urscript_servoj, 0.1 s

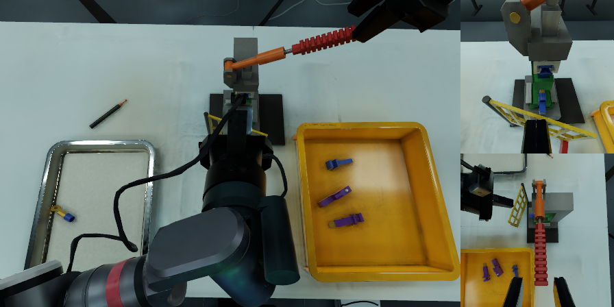R joints -108 -79 78 -95 60 -69 40, 399 -153 355, -1 41 -91, 100 1 0, 31. L joints -27 15 -60 -117 -45 84 24, 310 2 172, 84 -2 -55, -2 -100 1, 0. Camera 139 14 612, 29 0 -96, 1 -100 1
servoj([-1.8809, -1.3725, 1.3636, -1.6667, 1.0521, -1.1972, 0.6926]) # right
rq_move(90) # right
servoj([-0.4625, 0.2535, -1.0510, -2.0411, -0.7915, 1.4651, 0.4169]) # left
rq_move(255) # left

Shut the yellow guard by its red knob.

rq_move(84) # right
servoj([-0.5120, 0.2546, -1.0690, -1.9749, -0.8210, 1.4561, 0.3560]) # left
